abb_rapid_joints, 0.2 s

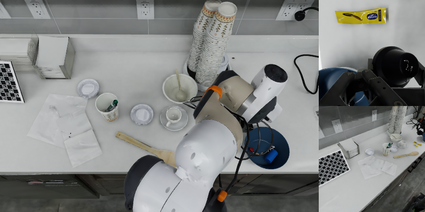R joints -21 29 -17 -92 12 120 46, 551 -392 102, -1 4 -100, 100 3 -1, 58. Camera 122 -73 1075, 46 -1 -89, 0 -100 1
MoveAbsJ [-21.5,29.2,-17.4,-92.2,11.7,120.2,46.4], vmax, fine, tool0;
g_MoveTo 58.5;

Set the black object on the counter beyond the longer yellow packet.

MoveAbsJ [-20.3,31.6,-14.7,-91.3,9.3,123.7,37.3], vmax, fine, tool0;
g_MoveTo 19.0;
